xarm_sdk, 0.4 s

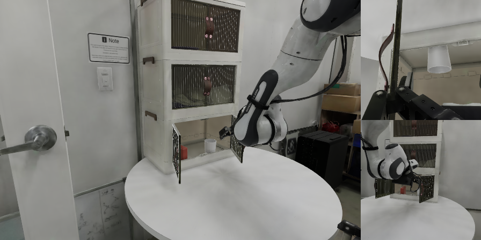R 712 -206 175, 71 -21 -67, 29 96 1, 87. Camera 46 500 486, 82 -53 -23, -54 -84 0
arm.set_servo_cartesian([712.0, -206.4, 175.2, 179.4, 48.0, 162.9])
arm.set_gripper_position(849)

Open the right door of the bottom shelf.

arm.set_servo_cartesian([698.6, -246.6, 182.1, 179.8, 48.6, 160.2])
arm.set_gripper_position(850)
